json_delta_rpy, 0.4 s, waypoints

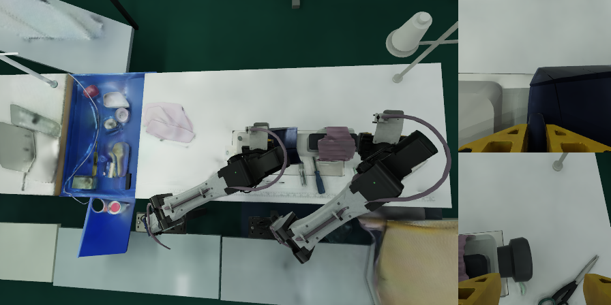R 286 -496 361, 57 -27 -78, -13 -96 24, 50. L 294 -187 238, 62 -14 -77, -2 -99 16, 9. Camera 137 -209 1151, 13 15 -98, 3 -99 -14

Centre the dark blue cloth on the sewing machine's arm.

{"left": {"position": {"x": 16.5, "y": -1.3, "z": -3.2}, "rotation": {"roll": -11.1, "pitch": 12.7, "yaw": -2.8}, "grip": 0.00}}
